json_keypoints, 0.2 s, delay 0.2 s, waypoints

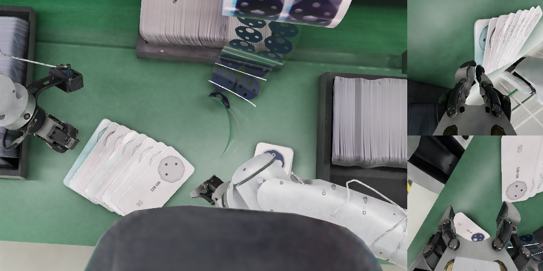R 198 -17 56, -14 31 -94, 77 63 10, 99. L 316 280 39, -22 -42 -88, -40 -79 47, 0. Camera 185 3 1058, 16 1 -99, 6 -100 0
{"right": {"points": [214.3, -55.1, 168.6, 152.3, -54.9, 49.9, 243.8, 20.2, 61.9]}, "left": {"points": [342.2, 330.0, 144.7, 311.9, 272.2, 43.5, 320.0, 288.0, 34.1]}}

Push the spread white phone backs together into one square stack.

{"right": {"points": [213.0, -31.1, 161.2, 150.4, -45.1, 43.8, 232.9, 39.2, 49.2]}, "left": {"points": [342.6, 330.3, 144.5, 312.3, 271.8, 43.7, 320.3, 287.5, 34.2]}}
